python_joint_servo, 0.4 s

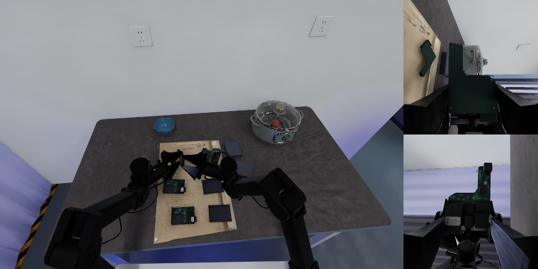R joints 33 123 65 70 -39 100, 405 80 174, 32 94 15, -4 17 -98, 60. L joints -13 93 46 39 33 -78, 425 100 176, 66 -74 -16, 5 -17 98, 61. Camera -43 28 837, 67 -3 -74, -6 -100 -1
right.servo_j([0.580, 2.151, 1.142, 1.223, -0.672, 1.747])
right.gripper.move(0.060)
left.servo_j([-0.229, 1.617, 0.805, 0.673, 0.576, -1.360])
left.gripper.move(0.061)

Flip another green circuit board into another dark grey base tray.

right.servo_j([0.580, 2.151, 1.142, 1.222, -0.672, 1.747])
right.gripper.move(0.019)
left.servo_j([-0.229, 1.607, 0.803, 0.674, 0.576, -1.355])
left.gripper.move(0.086)
